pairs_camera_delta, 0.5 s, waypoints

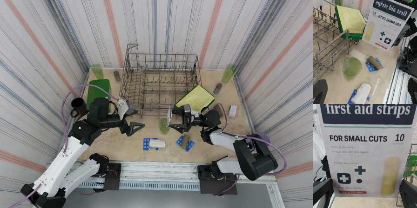R 69 70 785, -99 -7 -8, 2 -83 55, 74. L -80 66 738, 87 -3 50, 42 60 -68, 90. Camera 952, 0 -54 -84

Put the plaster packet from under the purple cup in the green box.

R: position x=+0 y=+0 z=+0 rotation rx=-0.1 ry=+0.0 rz=-0.1 grip=-5 | L: position x=+70 y=-38 z=-21 rotation rx=+13.4 ry=+17.6 rz=+3.9 grip=+1
